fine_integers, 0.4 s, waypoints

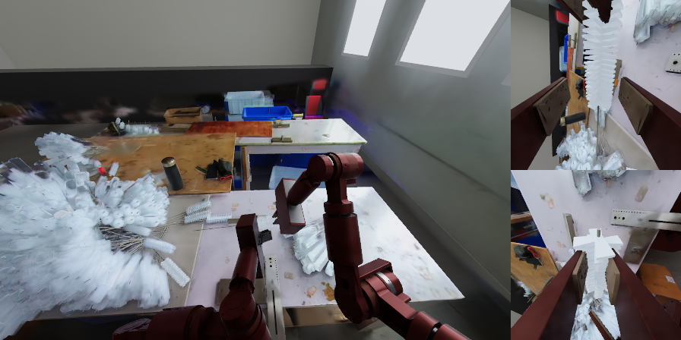R 479 -68 265, 24 23 -94, -96 -5 -26, 14. L 453 5 262, 87 -10 -49, -50 -18 -85, 48. Base. Camera 124 1 749, 79 1 -61, 0 -100 -1
47940,-6755,26491,-20551,19040,-301,1430,45346,515,26231,-17242,15277,-11004,4835,0,0,0

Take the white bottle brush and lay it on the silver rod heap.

47945,-6756,26501,-20569,19027,-320,0,43183,2987,29977,-17200,15260,-11023,4768,-10,20,-1
